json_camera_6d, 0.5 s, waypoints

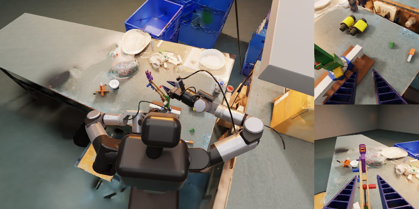R 53 -131 1066, -73 -52 45, 68 -64 36, 43. L 77 91 1174, 70 -3 71, 39 85 -35, 31. Camera 1221, 1 -49 -87
{"right": {"position": [0.053, -0.131, 1.066], "rotation": [-0.099, -0.567, -0.818, 0.679, -0.639, 0.361], "gripper": 0.043}, "left": {"position": [0.077, 0.091, 1.174], "rotation": [0.597, -0.525, -0.607, 0.394, 0.851, -0.348], "gripper": 0.031}}

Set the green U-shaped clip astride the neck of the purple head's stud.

{"right": {"position": [0.053, -0.131, 1.066], "rotation": [-0.099, -0.566, -0.818, 0.679, -0.640, 0.360], "gripper": 0.044}, "left": {"position": [0.210, 0.184, 1.234], "rotation": [0.535, -0.493, -0.686, 0.190, 0.861, -0.471], "gripper": 0.032}}
